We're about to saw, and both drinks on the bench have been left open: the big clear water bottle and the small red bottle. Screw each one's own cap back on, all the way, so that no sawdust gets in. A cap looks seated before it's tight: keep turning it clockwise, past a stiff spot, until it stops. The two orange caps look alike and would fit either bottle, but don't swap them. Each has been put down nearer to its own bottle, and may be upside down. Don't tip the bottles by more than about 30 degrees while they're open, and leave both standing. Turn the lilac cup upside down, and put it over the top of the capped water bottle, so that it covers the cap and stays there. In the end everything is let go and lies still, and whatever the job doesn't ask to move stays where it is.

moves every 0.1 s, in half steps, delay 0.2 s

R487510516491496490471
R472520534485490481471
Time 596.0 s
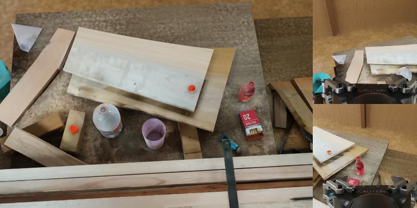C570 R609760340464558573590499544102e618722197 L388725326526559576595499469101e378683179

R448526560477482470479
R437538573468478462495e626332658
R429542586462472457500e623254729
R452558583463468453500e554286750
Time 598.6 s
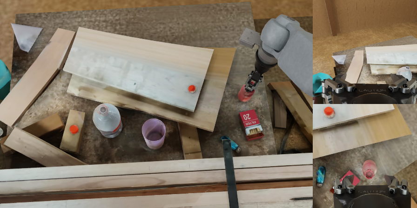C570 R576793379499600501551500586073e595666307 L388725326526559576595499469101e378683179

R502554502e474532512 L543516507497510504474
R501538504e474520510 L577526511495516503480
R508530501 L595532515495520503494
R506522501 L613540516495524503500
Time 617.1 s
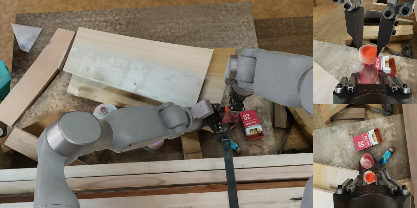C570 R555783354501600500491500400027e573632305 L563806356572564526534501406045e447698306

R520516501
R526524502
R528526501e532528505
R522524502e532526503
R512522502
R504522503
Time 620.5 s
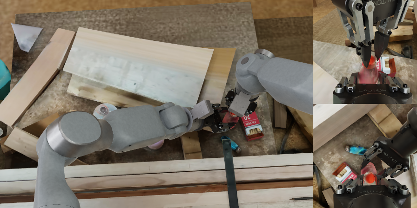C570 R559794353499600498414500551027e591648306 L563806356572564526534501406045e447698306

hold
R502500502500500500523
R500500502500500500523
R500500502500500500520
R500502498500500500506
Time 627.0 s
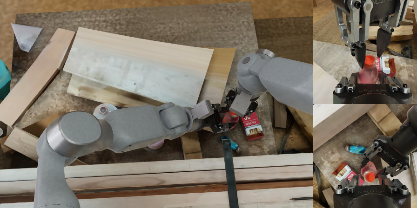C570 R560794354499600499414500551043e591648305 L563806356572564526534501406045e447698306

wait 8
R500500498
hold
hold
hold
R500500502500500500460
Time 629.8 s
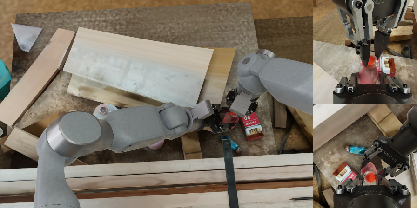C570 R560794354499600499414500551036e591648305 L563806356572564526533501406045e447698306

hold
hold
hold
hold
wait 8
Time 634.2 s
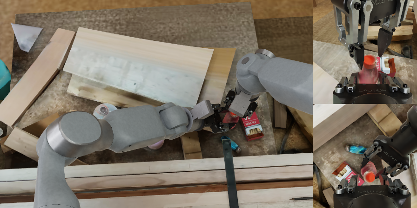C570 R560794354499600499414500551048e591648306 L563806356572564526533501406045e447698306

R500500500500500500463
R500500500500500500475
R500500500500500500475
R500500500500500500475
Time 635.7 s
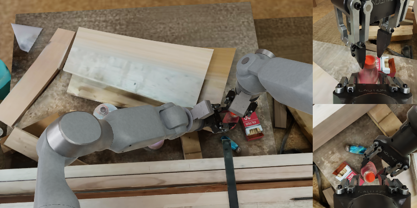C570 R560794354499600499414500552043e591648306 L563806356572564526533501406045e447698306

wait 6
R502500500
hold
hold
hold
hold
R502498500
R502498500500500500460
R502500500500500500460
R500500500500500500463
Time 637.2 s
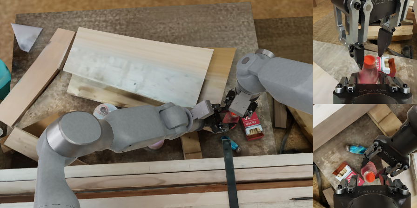C570 R560794354499600499414500551043e591648306 L563806356572564526533501406045e447698306

R500498500500500500475
R502498500500500500475
R502500500500500500475
hold
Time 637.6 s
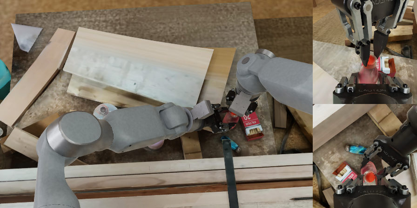C570 R560794354499600499414500552027e591648306 L563806356572564526533501406045e447698306

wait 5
R500500500500500500523
R500500500500500500523
R500500500500500500519
R500500500500500500506
hold
hold
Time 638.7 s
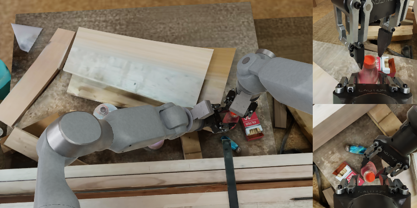C570 R560794354499600499414500552048e591648306 L563806356572564526533501406045e447698306

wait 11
R500500500500500500460
R500500500500500500460
R500500500500500500463
R500500500500500500475
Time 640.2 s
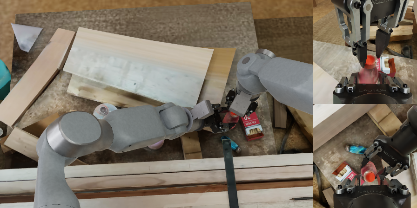C570 R560794354499600499414500552032e591648306 L563806356572564526533501406045e447698306

R500500500500500500475
R500500500500500500475
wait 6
R500500500500500500523
R500500500500500500523
R500500500500500500519
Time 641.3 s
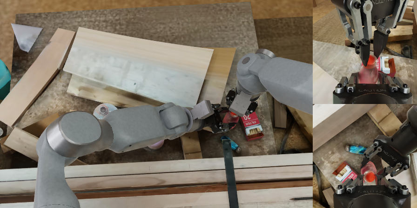C570 R560794354499600499414500552028e591648306 L563806356572564526533501406045e447698306

R500500500500500500506
hold
hold
hold
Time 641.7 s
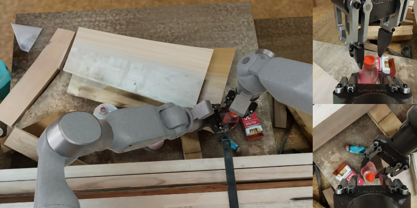C570 R560794354499600499414500552048e591648306 L563806356572564526533501406045e447698306

hold
hold
hold
hold
hold
R502500500
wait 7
R500500500500500500460
R500500500500500500460
R500500500500500500463
R500500498500500500475
R500500498500500500475
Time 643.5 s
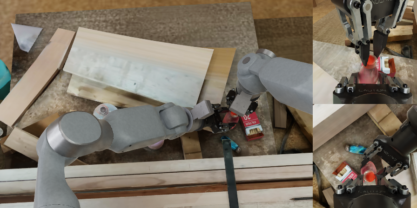C570 R560794354499600499414500552027e591648305 L563806356572564526533501406045e447698306

R500500500500500500475
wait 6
R500500498500500500523
R500500498500500500523
R500500500500500500519
R498498500500498500506
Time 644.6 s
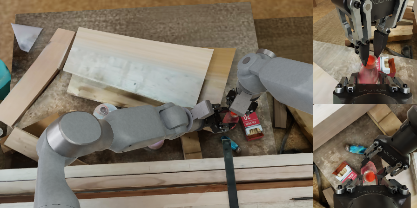C570 R560794354499600499414500552036e591648305 L563806356572564526533501406045e447698306

hold
hold
hold
hold
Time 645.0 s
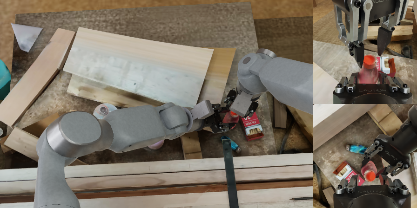C570 R560794354499600499414500551048e591648305 L563806356572564526533501406045e447698306

hold
hold
hold
hold
R498502500
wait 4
R500500500500502500460
R500500500500502500460
R498500500500500500463
R498500500500500500475
R498500500500500500475
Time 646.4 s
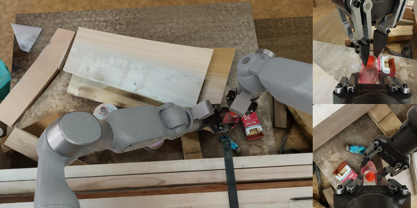C570 R560794354499600499414500551027e591648305 L563806356572564526533501406045e447698306

R500500500500500500475
R500500500
R498500500
R498500500
R498500500
R500502500
R500500500
R500500498500500500523
R500500498500500500523
R498500500500500500519
R500500500500500500506
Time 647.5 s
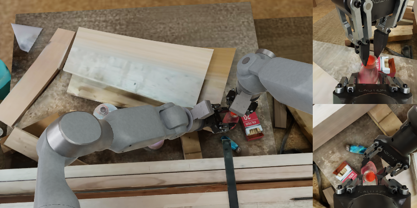C570 R560794354499600499414500551028e591648305 L563806356572564526533501406045e447698306

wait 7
R500500502
hold
hold
hold
hold
hold
R500502500500500500460
R500502500500500500460
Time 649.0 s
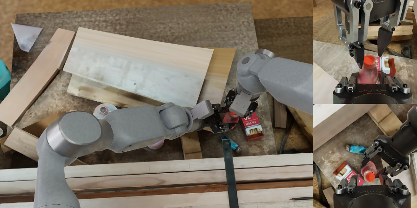C570 R560794354499600499414500551048e591648306 L563806356572564526533501406045e447698306

R500500500500500500464
R500500500500500500475
R500500500500500500475
R500500500500500500475
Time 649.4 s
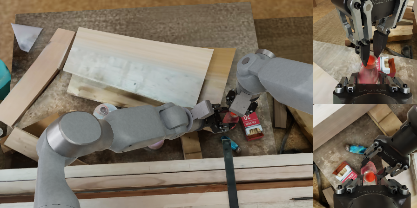C570 R560794354499600499414500551027e591648306 L563806356572564526533501406045e447698306

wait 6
R500500500500500500523
R500500500500500500523
R500500500500500500519
R500500500500500500506
hold
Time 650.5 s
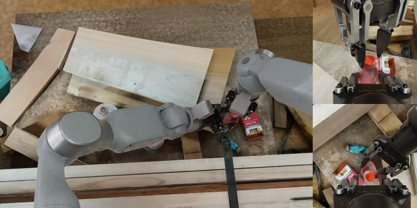C570 R560794354499600499414500551043e591648306 L563806356572564526533501406045e447698306

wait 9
R500500498
hold
hold
R500498500500500500460
R500498500500500500460
R500500498500500500463
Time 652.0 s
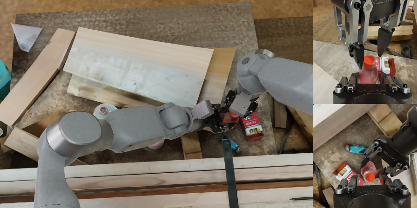C570 R560794354499600499414500551043e591648306 L563806356572564526533501406045e447698306

R500500498500500500475
R500500500500500500475
R500500500498500500475
hold
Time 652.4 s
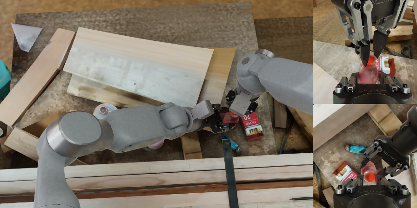C570 R560794354499600499414500551027e591648306 L563806356572564526533501406045e447698306

hold
hold
hold
hold
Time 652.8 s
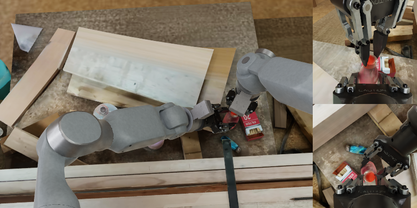C570 R560794354499600498414500551027e591649306 L563806356572564526533501406045e447698306

hold
R500500500500520500490
R500500500500540500490
R500500500502548500490
R500500500502548500490
R502500500500526500490e521512493
R502500500500506500490e515510494
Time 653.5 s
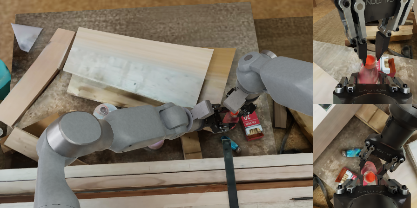C570 R560794354499600498428500569028e592649305 L563806356572564526533501406045e447698306

hold
hold
hold
hold
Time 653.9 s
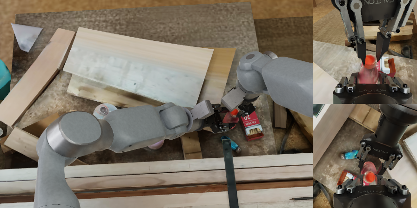C570 R560794354499600499436500577027e594651305 L563806356572564526533501406045e447698306

L498500500500500500531
L498500500500500500531
L496498499500500500528
L498494500500500500511
L485480495
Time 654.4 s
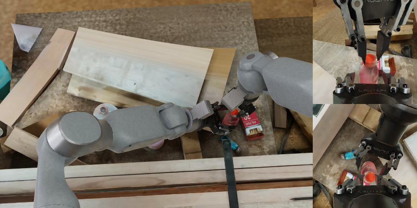C570 R560794354499600499437500577027e594651305 L563806356572564526533501406064e447698306

L471466491
R500494500 L450452484
R500490500 L441442474
R500488514500504500490 L419444489498506510467
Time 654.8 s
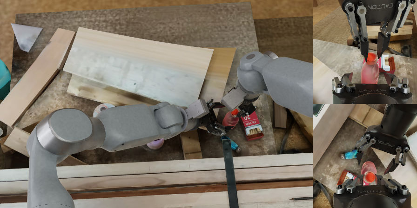C570 R560794354499600499437500577027e594651305 L558802355571565526534501406075e441693307

R497488528500510502490 L402452506498510522467
R498490550502514502490 L392458531502510525476
R498496562502518500490 L389468537502510523493e451444488
R506498572502522500490 L386478538500510522500e454458484
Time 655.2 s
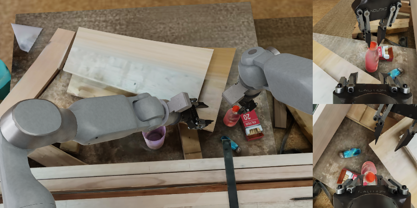C570 R560792356499600499439501579027e594651305 L542794354567571524531503405050e430681307

R514498575502522500490e488544514 L387476544498508522500
R535498571502522500490e499544508 L386474550500508522500
R545500562502524502490 L382478552500508522500
R551502545502522502490 L381482545500510524500
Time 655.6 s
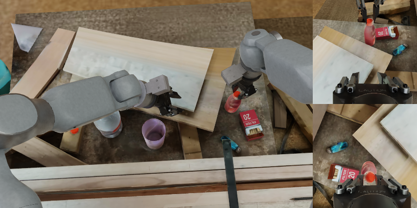C570 R563792370499600499452500588027e591657308 L516788362554582518522507403043e421669305

R549506532502518500490 L381482547502510525500
R538506518500514500490 L377484543500510524500e487480492
R527506510500510502490 L376486537498510524500e489488494
R511506508 L375486532496510524500
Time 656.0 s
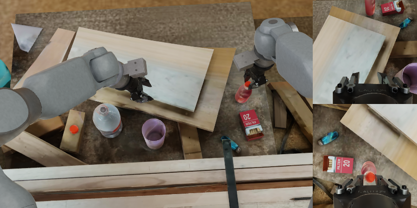C570 R573793378499600500465500594027e592663308 L491786370539591514513510401043e420660303

R501506504 L376486526498512526500
R494506501 L374494512497514528500
R492504501 L379500494496514526500
R494502501 L385512469494512523500e478490488
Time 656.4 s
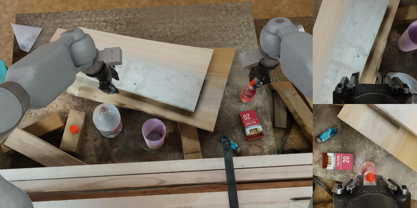C570 R576794379499600500468500595027e592665308 L464784375523597509503508400043e418657302

R494502501 L391520450494512523500
R494502501 L412532421493510517500
R494502501 L430538407494508511500
R494502501 L446540406495506507500
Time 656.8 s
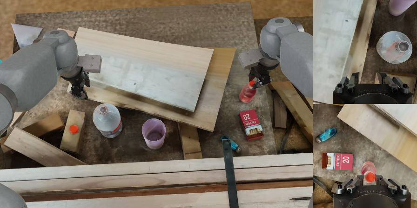C570 R576794379499600500468500595027e592665308 L441788368506600504493505400043e414655300

R494502499 L463538415497504506500
R494502499 L480528436
R494502499 L488520449
R494502499 L496508477
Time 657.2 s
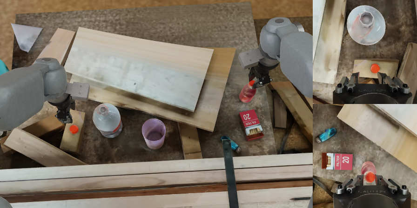C570 R576794379499600500468500595027e592665308 L429795352500600502490502400043e407652295

R494502499 L501500492
R496502499 L504498501
R496502499 L504498501
R496502499
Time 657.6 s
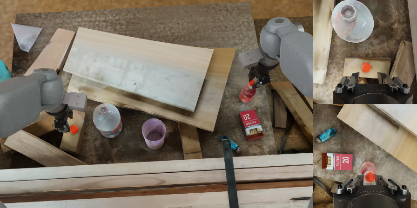C570 R576794379499600500468500595027e592665308 L428797347500600502490502401043e405653294

L502498502
L502498502
L502498502
hold
L502498502
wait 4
R498502500500500500523 L500512500
R498502500500500500523 L500522500
R498498500500500500519 L500540502
R500494500500500500506 L499550504
R500480500 L499550504
R502466502 L499544504
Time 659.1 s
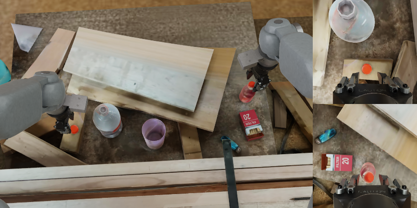C570 R575795379498600500468500595048e592665308 L428803347500600502490502401043e405656295

R503442505 L501532506
R504428503 L501526504
R459434491510518516500 L501518504
R415450476519536532500 L502512500
